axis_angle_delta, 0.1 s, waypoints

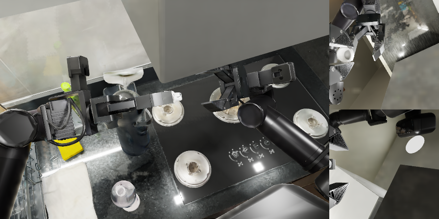R 369 -123 449, -19 79 58, 87 -13 47, 60. L 386 -47 427, -27 -94 19, -44 29 85, 28. Camera 143 56 861, 44 -17 -88, -37 -93 0

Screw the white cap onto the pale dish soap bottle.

right position: 0.0 0.0 0.0; rotation: -0.71 0.56 -0.43 0.6; gripper: 6.0
left position: 0.3 -1.2 0.7; rotation: -0.80 0.60 0.05 2.0; gripper: 0.0
